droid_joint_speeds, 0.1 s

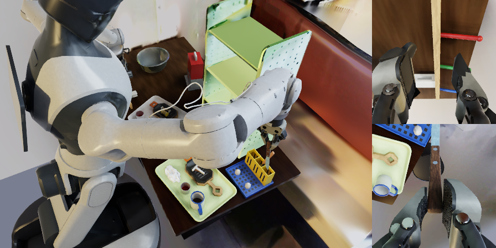R joints -133 46 130 -81 21 -5 74, 485 -357 292, 6 -8 -99, 50 -86 11, 15. L joints 161 -12 -134 -120 76 -55 -37, 206 471 90, 1 14 -99, -100 6 0, 35. Camera -40 -735 1077, 31 57 -76, 88 -47 0

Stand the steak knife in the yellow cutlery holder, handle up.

[-0.01, -0.02, 0.00, -0.03, -0.01, 0.01, -0.03, 1.00, 0.00, 0.00, 0.00, 0.00, 0.00, 0.00, 0.00, 0.72]
